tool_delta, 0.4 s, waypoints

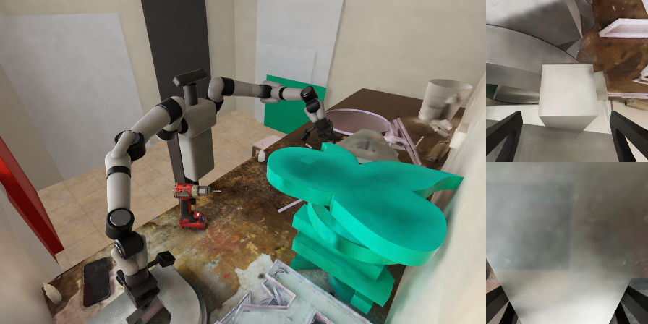R -300 704 342, -16 98 -10, 75 6 -66, 70. L 411 541 952, 56 82 -11, 21 -1 98, 78. Camera 804, 0 56 83, 100 0 0

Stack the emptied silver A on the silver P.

R500500504501501501459 L503500513501500500501
